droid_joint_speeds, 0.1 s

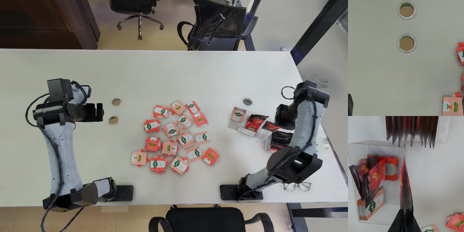R joints -28 95 99 -90 0 79, 266 -447 215, 7 -3 -100, -95 29 -7, 3. L joints 13 76 98 -84 5 10, 273 356 304, 48 1 -88, 2 -100 0, 98. Camera -88 38 969, 46 -3 -89, -1 -100 2

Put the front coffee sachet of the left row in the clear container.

[0.16, 0.61, 0.44, -0.15, 0.00, 0.22, 1.00, 0.00, 0.00, 0.00, 0.00, 0.00, 0.00, 0.00]
